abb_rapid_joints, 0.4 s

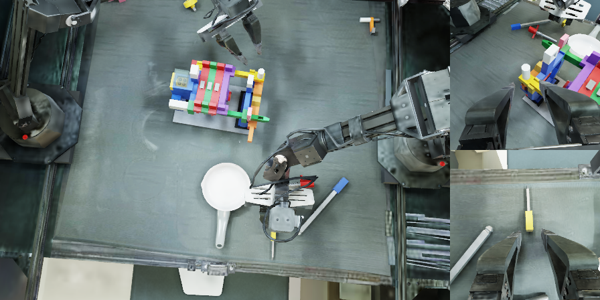R joints 12 18 29 55 48 -117, -209 -124 31, -62 0 -78, -1 100 0, 26. L joints 37 32 -13 -62 77 107, 154 -43 162, -67 -55 -49, -63 78 -1, 31. Camera -272 -11 1031, 23 1 -97, 7 -100 0
T_ROB_R: MoveAbsJ [12.1,18.0,28.6,54.9,47.9,-117.4], vmax, fine, tool0;
T_ROB_R: g_MoveTo 26.0;
T_ROB_L: MoveAbsJ [37.1,32.2,-12.6,-62.4,77.3,106.7], vmax, fine, tool0;
T_ROB_L: g_MoveTo 31.1;

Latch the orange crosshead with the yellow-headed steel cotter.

T_ROB_R: MoveAbsJ [13.8,19.8,28.4,56.6,46.2,-118.8], vmax, fine, tool0;
T_ROB_R: g_MoveTo 25.4;
T_ROB_L: g_MoveTo 31.5;
